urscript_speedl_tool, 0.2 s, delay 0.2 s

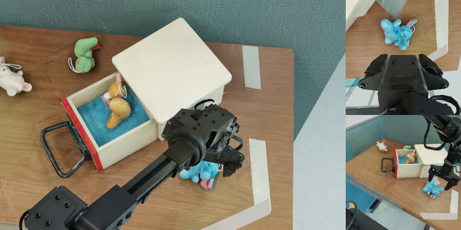R 54 779 268, 0 100 -2, 98 0 -19, 55. Camera 882, 0 91 41, 100 0 0

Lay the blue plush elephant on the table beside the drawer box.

halt
